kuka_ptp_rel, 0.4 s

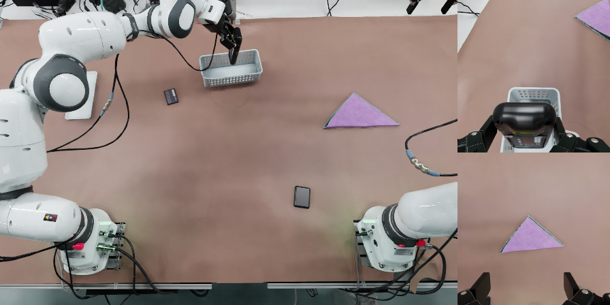R joints -1 1 0 -90 -1 86 3, 538 -532 454, -10 -3 -99, -3 -100 3, 88. L joints -9 52 -37 -73 0 142 54, 672 -2 213, 9 -58 -81, -99 -16 0, 70. Camera -98 28 1036, 35 0 -94, -1 -100 0

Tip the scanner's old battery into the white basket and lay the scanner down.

L: PTP_REL {A1 7.51, A2 4.97, A3 -6.75, A4 -8.25, A5 -4.07, A6 11.28, A7 10.64}
L: GRIP(29.5)
